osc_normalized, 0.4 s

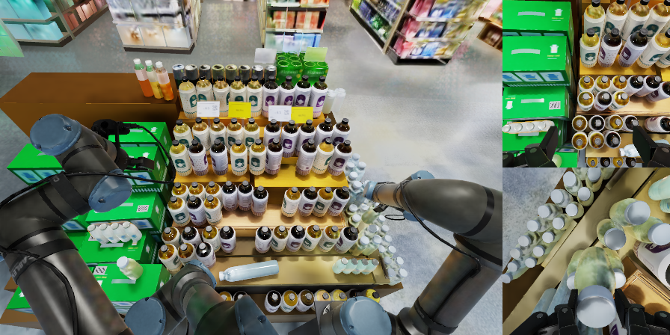R 492 -635 271, 14 6 -99, -64 77 -4, 46. L 377 371 705, 47 -1 -88, 2 -100 3, 88. Camera -76 28 1259, 64 -2 -77, -1 -100 2

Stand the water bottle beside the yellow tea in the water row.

[0.002, -0.001, -0.145, 0.000, 0.000, 0.000, 0.86, 0.000, 0.000, 0.000, 0.000, 0.000, 0.000, -1.00]
